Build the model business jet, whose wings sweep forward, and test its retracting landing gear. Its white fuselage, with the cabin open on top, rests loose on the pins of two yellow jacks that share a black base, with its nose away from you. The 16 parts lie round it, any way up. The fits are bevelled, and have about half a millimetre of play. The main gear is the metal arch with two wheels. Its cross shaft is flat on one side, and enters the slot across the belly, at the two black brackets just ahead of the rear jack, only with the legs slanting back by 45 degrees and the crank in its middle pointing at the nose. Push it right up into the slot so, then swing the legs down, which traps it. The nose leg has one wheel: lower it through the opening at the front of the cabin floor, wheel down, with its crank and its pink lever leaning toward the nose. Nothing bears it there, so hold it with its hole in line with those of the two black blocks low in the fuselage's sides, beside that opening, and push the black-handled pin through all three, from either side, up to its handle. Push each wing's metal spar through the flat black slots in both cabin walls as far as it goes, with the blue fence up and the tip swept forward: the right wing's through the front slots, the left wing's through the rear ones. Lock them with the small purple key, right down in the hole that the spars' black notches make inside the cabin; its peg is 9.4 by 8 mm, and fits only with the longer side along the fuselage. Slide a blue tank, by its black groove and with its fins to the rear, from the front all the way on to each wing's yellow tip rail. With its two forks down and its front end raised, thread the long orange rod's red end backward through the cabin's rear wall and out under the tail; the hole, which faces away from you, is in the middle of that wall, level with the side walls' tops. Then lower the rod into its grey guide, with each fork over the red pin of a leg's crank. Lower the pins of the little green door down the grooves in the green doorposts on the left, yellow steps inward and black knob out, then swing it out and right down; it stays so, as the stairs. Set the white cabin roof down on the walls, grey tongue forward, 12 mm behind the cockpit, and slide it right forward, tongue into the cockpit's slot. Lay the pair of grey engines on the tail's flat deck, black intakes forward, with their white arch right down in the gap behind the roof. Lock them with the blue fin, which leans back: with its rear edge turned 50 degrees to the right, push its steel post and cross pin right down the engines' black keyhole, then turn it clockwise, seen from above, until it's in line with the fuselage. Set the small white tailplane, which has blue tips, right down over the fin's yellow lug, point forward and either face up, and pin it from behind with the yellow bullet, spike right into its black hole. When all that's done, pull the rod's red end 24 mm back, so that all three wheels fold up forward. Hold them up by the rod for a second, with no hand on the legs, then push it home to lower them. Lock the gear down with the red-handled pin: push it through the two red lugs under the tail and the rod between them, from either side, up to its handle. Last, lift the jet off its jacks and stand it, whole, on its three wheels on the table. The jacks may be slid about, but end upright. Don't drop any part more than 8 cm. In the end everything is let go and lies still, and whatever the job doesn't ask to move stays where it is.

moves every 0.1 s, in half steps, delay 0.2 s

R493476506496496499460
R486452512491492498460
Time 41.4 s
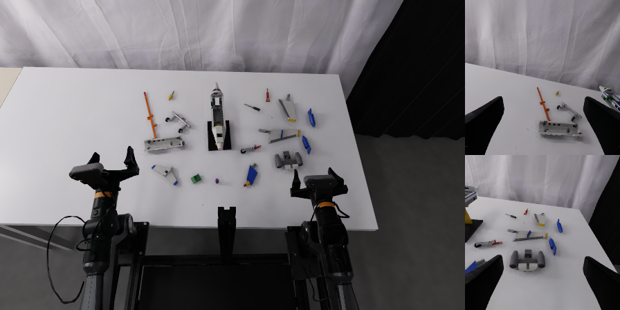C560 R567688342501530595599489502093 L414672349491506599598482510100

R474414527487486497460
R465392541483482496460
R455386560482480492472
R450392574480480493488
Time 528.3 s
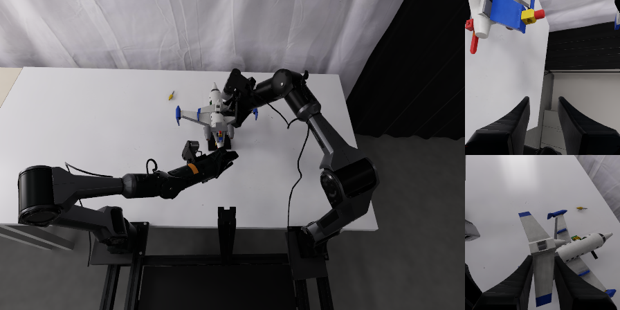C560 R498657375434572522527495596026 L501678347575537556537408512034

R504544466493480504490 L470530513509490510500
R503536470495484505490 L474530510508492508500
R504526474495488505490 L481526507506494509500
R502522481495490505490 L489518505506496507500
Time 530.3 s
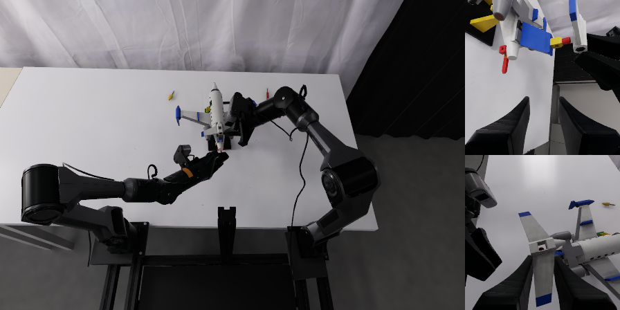C560 R499671369430571511515500599026 L496683350568538563541409510034

R500502498
R500506498
R500510498
R500512498
R500512500
R498512500
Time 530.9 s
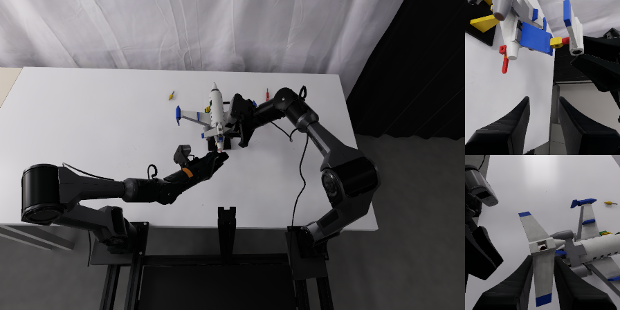C560 R499673368430571509514501599026 L496683350568538563541409510034

R498510500
R498506500
hold
hold
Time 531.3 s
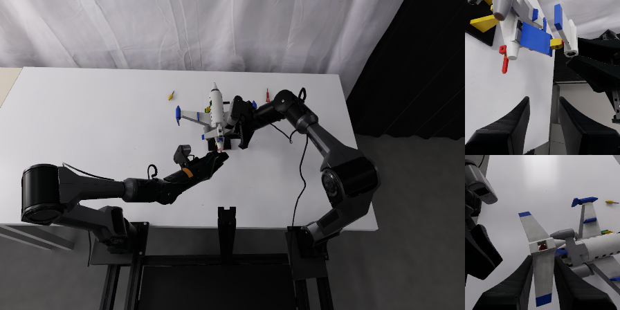C560 R500674368430571510514500599026 L496683350568538563541409510034

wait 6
R500504500
R500508502
R500512502
R500514502
R500516502
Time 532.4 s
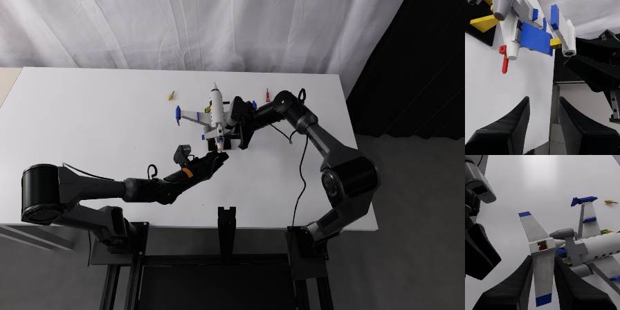C560 R500675369430571510514499599026 L496683350568538563541409510034

R500516502
R499518502
R500520502
R500516502
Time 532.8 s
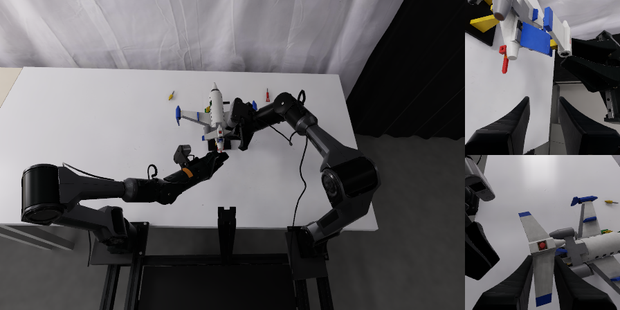C560 R500676369430571511514499599026 L496683350568538563541409510034

R500512502
R499508502
R498508500
R500508502
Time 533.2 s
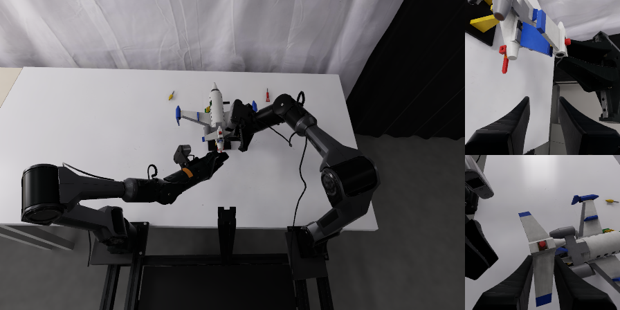C560 R499678369430571511514499599026 L496683350568538563541409510034

R500506500
R500504500
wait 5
R500502500
R502502500500502502490
hold
hold
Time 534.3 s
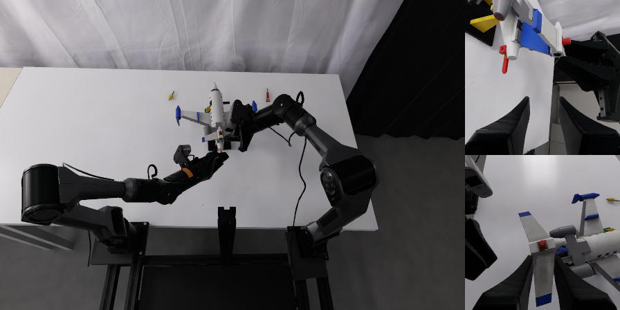C560 R499678369430571510514500599026 L496683350568538563541409510034

hold
hold
hold
R502500500500500500514
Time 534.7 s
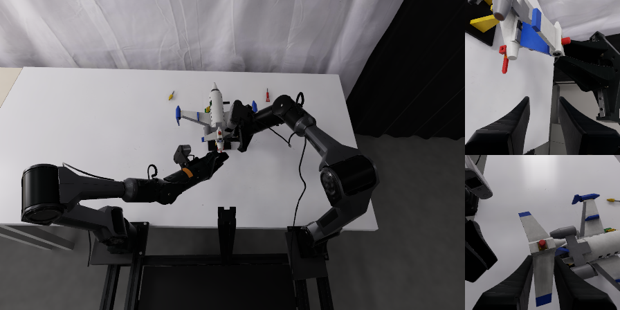C560 R499678369429570511515500599026 L496683350568538563541409510034

R502500500500500500514
R502500500500500500512
R500496502
R501496504
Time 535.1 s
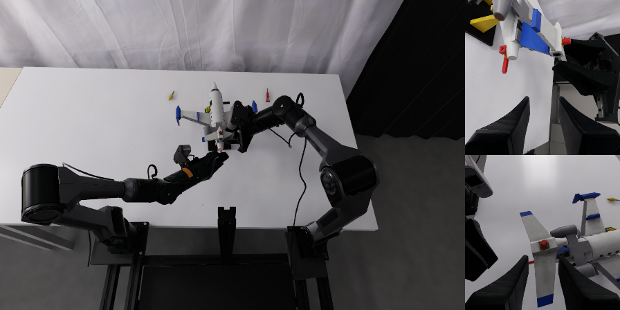C560 R499679368430570510515500599038 L496683350568538563541409510034

R499496504
R499496502
R508482500
R518468500
R526458496
R529454491
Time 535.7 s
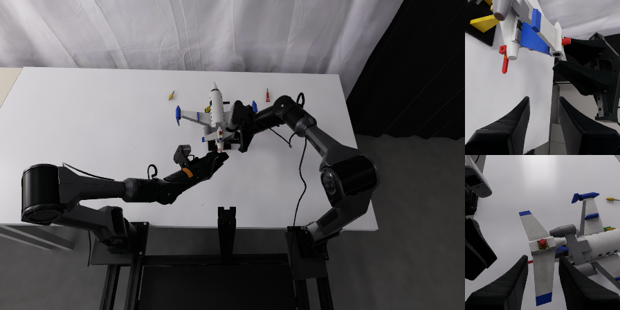C560 R500677369429570512516499599038 L496683350568538563541409510034

R520470489
R512484491
R504494493
R503498495
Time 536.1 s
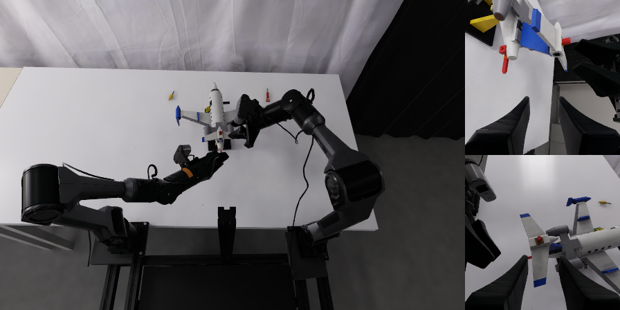C560 R504672369429569512516498599038 L496683350568538563541409510034

R503496495
R503496495
R501498496
hold
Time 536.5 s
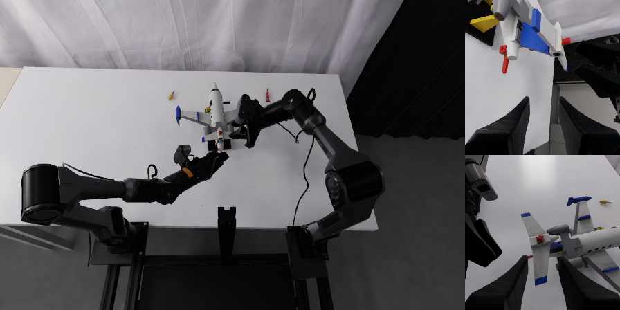C560 R504672369429570512515499599038 L496683350568538563541409510034

hold
hold
L495484495508510508500
L489468490516522517500
L483454481524530523500
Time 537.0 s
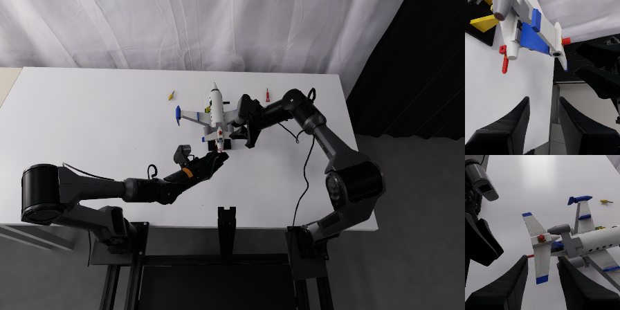C560 R504672368429570512515499599038 L495682349569538562543410507034

L482444478526534523500
L482440476530536522500
L481438474531534519500
L481440472535534518500
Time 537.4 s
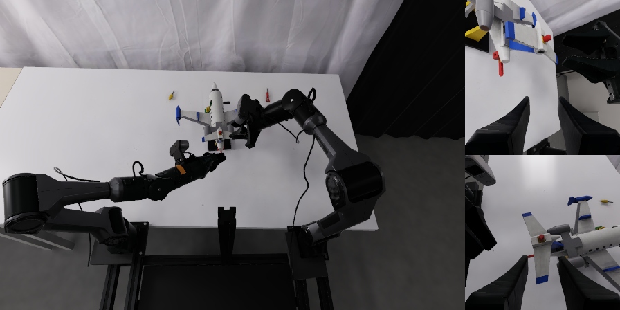C560 R504672368429570512515499599038 L492676346574540554554417487034

L480440470537534518500
L478442466537534518500
L475444465537532518500
L473446463539532517500
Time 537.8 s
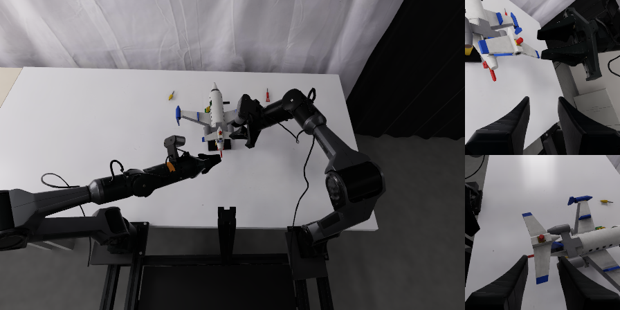C560 R504672368429570512515499599038 L489668341580538547557428462034

L473450463539530517500
L472452461541530515496
L472454459538530513500
L471458458540528513500
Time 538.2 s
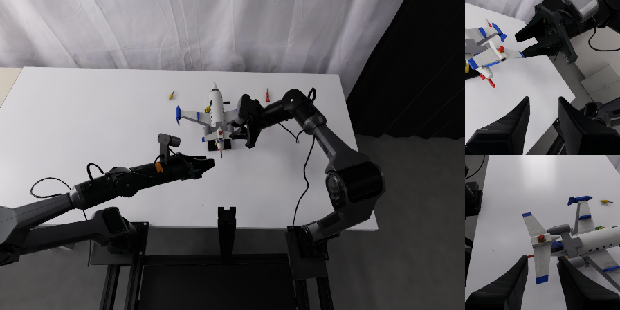C560 R504672368429570512515499599038 L485662336583538542556443441033

L470460454540528513500
L469464456541526515500
L470468460543526516500
L472468478542522519500
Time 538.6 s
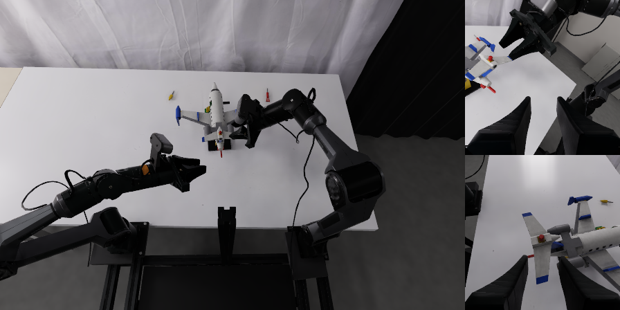C560 R504672368429570512515499599038 L480657329586536536548464420031

L476466493542520521500
L494472526520506514500
L510480551501494504500
L519488570485486499500
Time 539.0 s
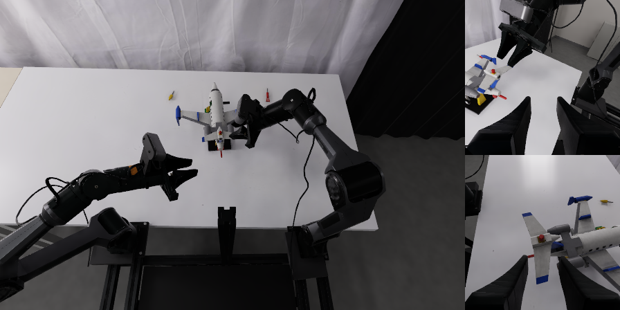C560 R504672368429570512515499599038 L476653330585538536545485412031

L517500580479480497500
L512502585478476495500
L510506584480476494500
L505508587480474493500
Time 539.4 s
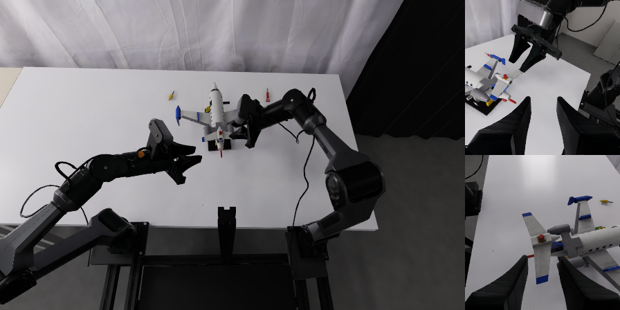C560 R504672368429570512515499599038 L479655343580544540554475419031

L501510590480472493500
L497512589480472493500
L493514590482472492500
L489518589481472490500
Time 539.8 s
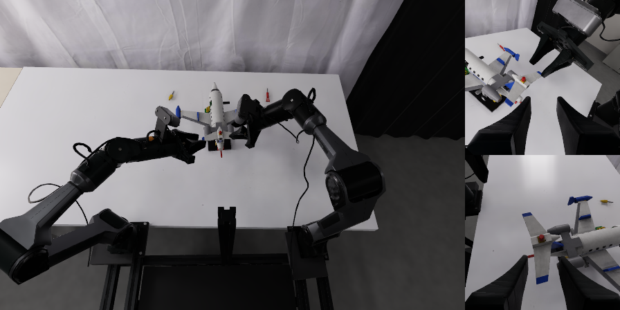C560 R504672368429570512515499599038 L480660356575548545564466431031

L487522590481472490500
L490508562488480493500
L488510561490480494500
L483516566488478495500
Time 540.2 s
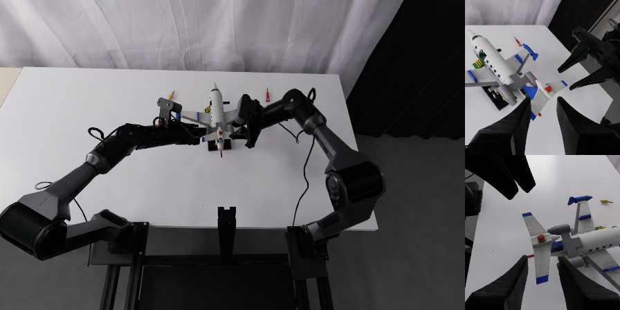C560 R504672368429570512515499599038 L478666368570552550571458444031

L478526579484474494500
L482516562488478493500
L477518559488478493500
L472522562488476493500
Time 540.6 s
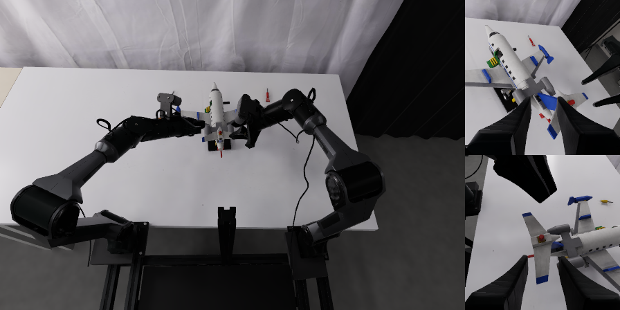C560 R504672368429570512515499599038 L475672378564555553577454456031

L468530571486474493500
L475520557490480494500
L477518559493484496500
L475518568493484498500
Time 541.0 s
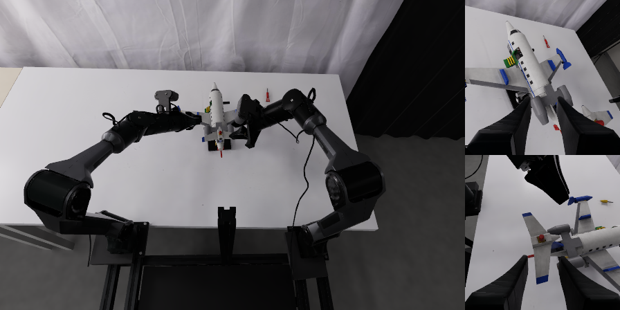C560 R504672368429570512515499599038 L471678387559559555580450468031

L472524579492484500500
L478516561496488499500
L480512564496494501500
L483510574499498504500
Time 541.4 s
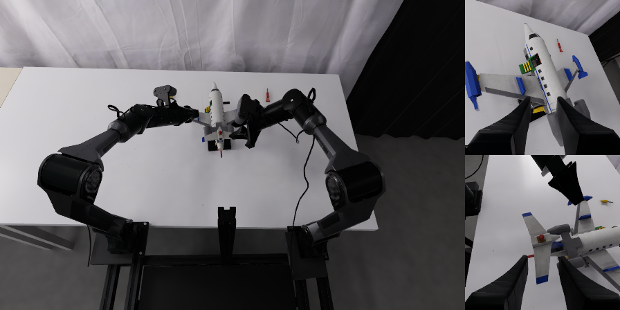C560 R504672368429570512515499599038 L468684397554562556583449476031

L484510586499500506500
L490506560
L491508558498504507500
L489508566498508511500
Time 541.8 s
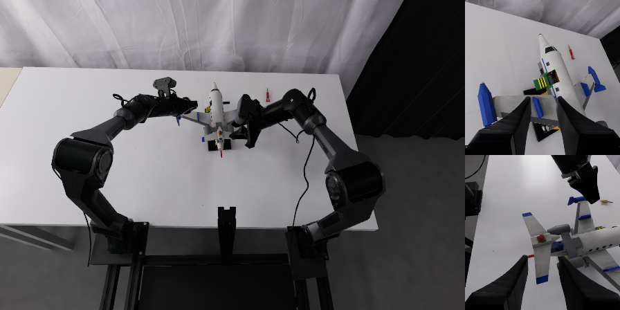C560 R504672368429570512515499599038 L465687409551565557585453477031

L486512579499512515500
L487508559500508510500
L480514554498508511500
L475520557497506513500
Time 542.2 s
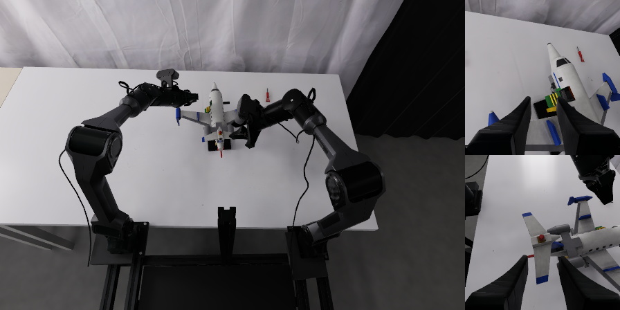C560 R504672368429570512515499599038 L464691420549569554587460472031

L467526568498506517500
L471518550497504513500
L466522547497504513500
L461526551497504515500
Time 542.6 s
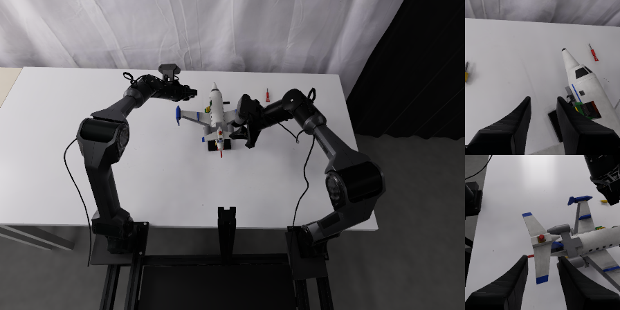C560 R504672368429570512515499599038 L460696430544573552589468469031

L452534559498504519500
L461524542497502513500
L456526539495500514500
L452528540495498515500
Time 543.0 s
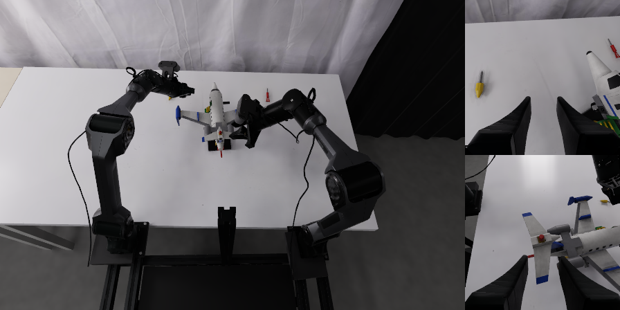C560 R504672368429570512515499599038 L455702437539577550591476466031

L442534549496498519500
L451526536497498515500
L448526531497496515500
L449524529497496513500
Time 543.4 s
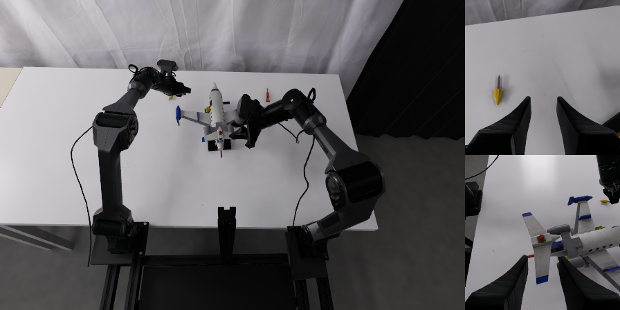C560 R504672368429570512515499599038 L448710444531582548593485466031

L448522531497496513500
L451518526497496511500
L460512520496496509500
L464506515498494507500
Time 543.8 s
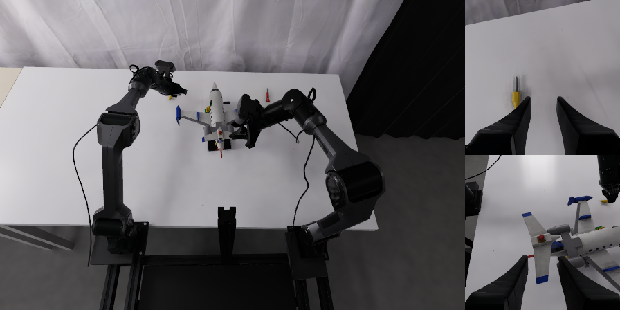C560 R504672368429570512515499599038 L442715449525584548594491466031

L470502511499494506500
L471500509499494506500
L474498510499496504500
L474496510
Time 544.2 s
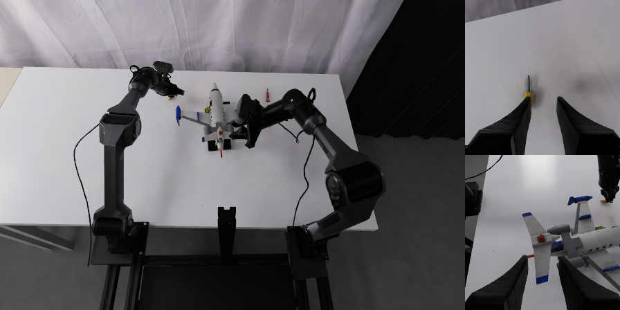C560 R504672368429570512515499599038 L439718450521586547594495467031

L474496510499496502500
L473498508499496504500
L477496506
L482492504
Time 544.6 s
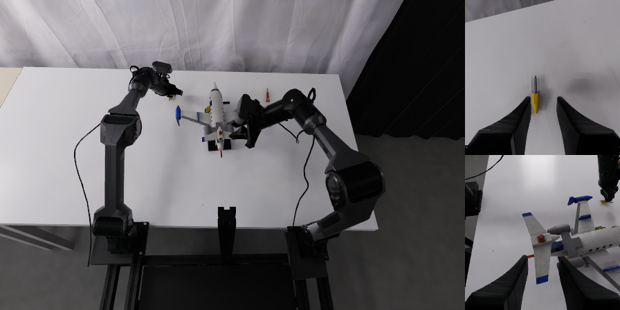C560 R504672368429570512515499599038 L436720452519586547594497467031

L486488503
L488486503
L488486501
L488486501
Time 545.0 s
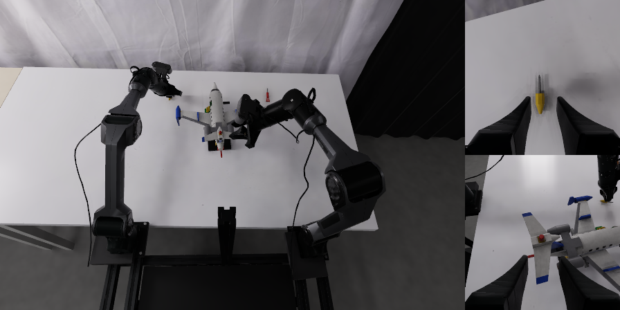C560 R504672368429570512515499599038 L435720452518587546594498467031

L490488502
L494488501
L498490500
L500494500
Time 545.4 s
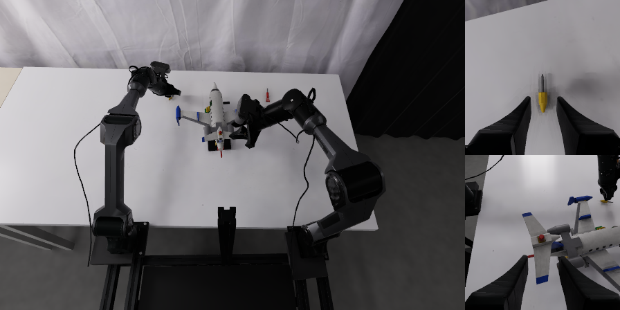C560 R504672368429570512515499599038 L434720452518587546595497469031

L500494500
L500494500
L500494500
L500496500
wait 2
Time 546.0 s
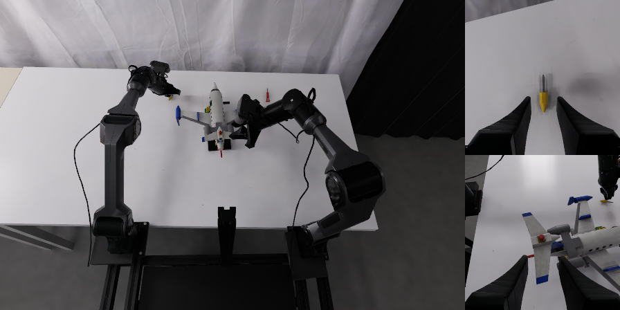C560 R504672368429570512515499599038 L434719452518587547595497469031

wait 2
L503516505
L504526509
L507532511
L506530509
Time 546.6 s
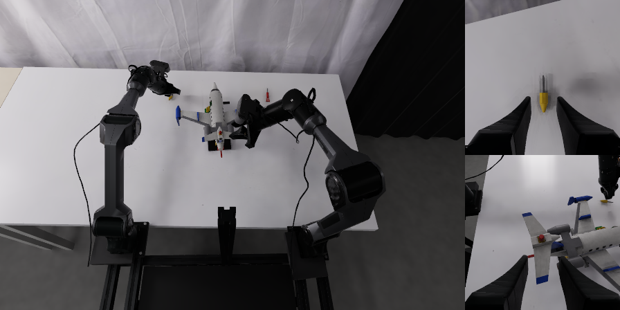C560 R504672368429570512515499599038 L434720453518587547595497469031

L506530509500498500500
L509526510
L509526512
L510526514
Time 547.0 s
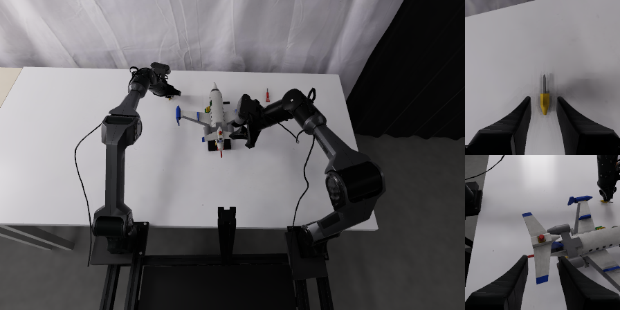C560 R504672368429570512515499599038 L434723453517587546595497470031

L510526514
L511524512
L511520510
L512514507
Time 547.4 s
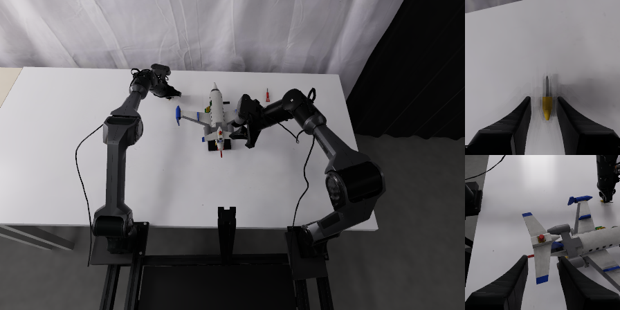C560 R504672368429570512515499599038 L434725454517587546595497470031

L512510507
L512510505
L512510505
L512510505
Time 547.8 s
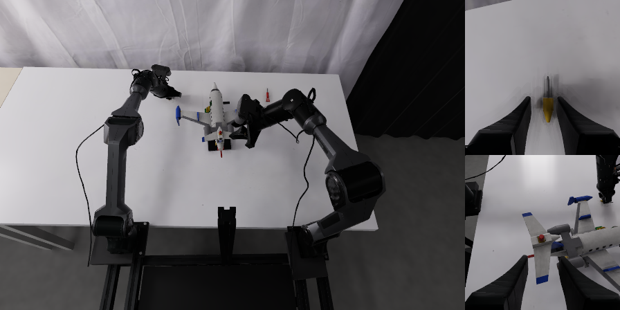C560 R504672368429570512515499599038 L434726454517587546595497470031

L509508504
L505506503
hold
hold
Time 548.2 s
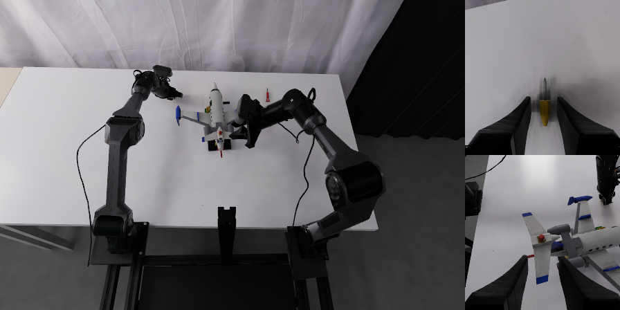C560 R504672368429570512515499599038 L435727455517587547595497470031

hold
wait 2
L500500500498500500469
L500500500498500500469
L500500498498500500483
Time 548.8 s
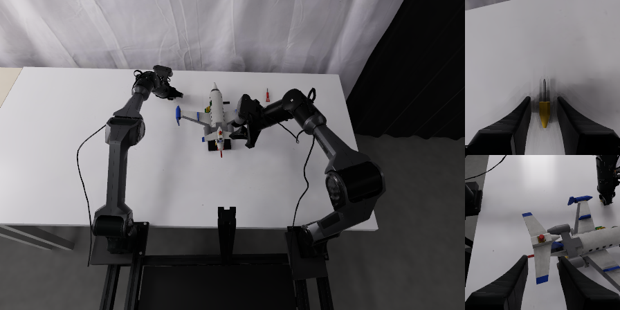C560 R504672368429570512515499599038 L435727455517586547595497470017

L501504494498500500489
L501504494496500501489
L501504494498500500489
L501502496
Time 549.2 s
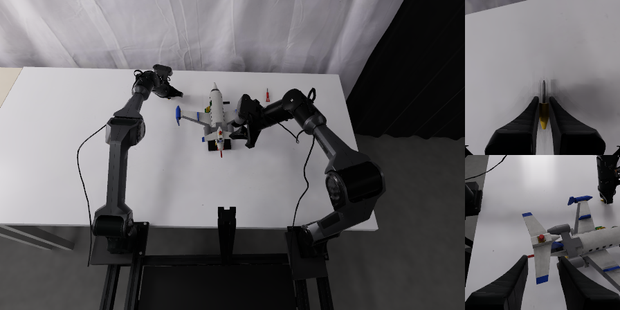C560 R504672368429570512515499599038 L435727456517586547595498470012

L503502495
hold
hold
hold
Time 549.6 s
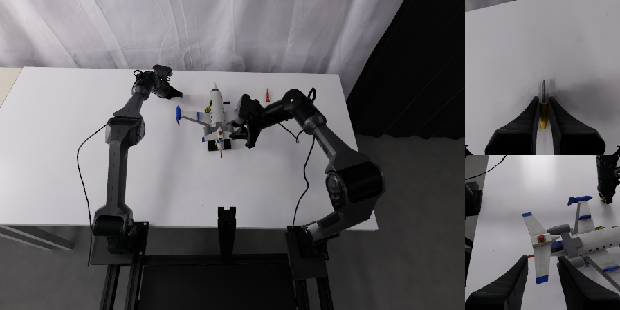C560 R504672368429570512515499599038 L435727455517587547595498470012

hold
hold
R514488505506504501500 L500476500
R529478508514506499500 L498452500
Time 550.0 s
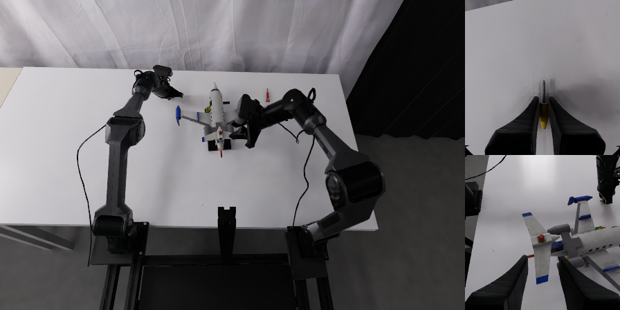C560 R504672368429570512515499599038 L435727455517587547595498470012

R542474513520510497500 L510428500504498499490
R551478516524512496500 L524404505509496496490
R551486516524512496500 L531398509513496495490
R550500519524512496500 L536400506513496495490
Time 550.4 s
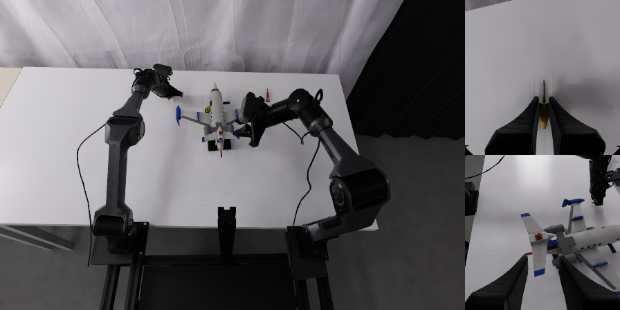C560 R509667369430569519519491598038 L436721454516587547596498470012

R548514519524512496500 L540404503513494495490
R548522521522512499500 L541400500513494495490
R535516518518510500500 L529420501511494495490
R528514516515508501500 L531424493509496496490
